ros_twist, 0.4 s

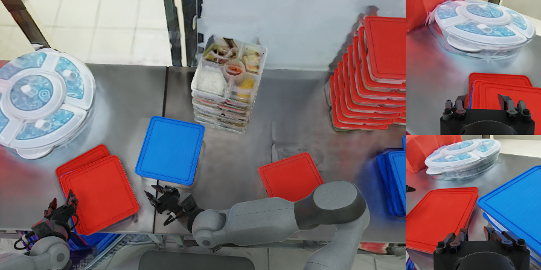R 419 166 100, 45 70 -55, 75 -63 -18, 31. L 376 450 105, 72 31 -63, 51 -84 17, 59. Camera 117 -35 1261, 41 3 -91, 7 -100 0

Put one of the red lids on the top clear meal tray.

right_twist: {linear: {x: 0.014, y: 0.083, z: -0.023}, angular: {x: 0.01, y: 0.00, z: 0.02}}
right_gripper: {position: 0.031}
left_twist: {linear: {x: 0.000, y: 0.000, z: 0.000}, angular: {x: 0.00, y: 0.00, z: 0.00}}
left_gripper: {position: 0.058}
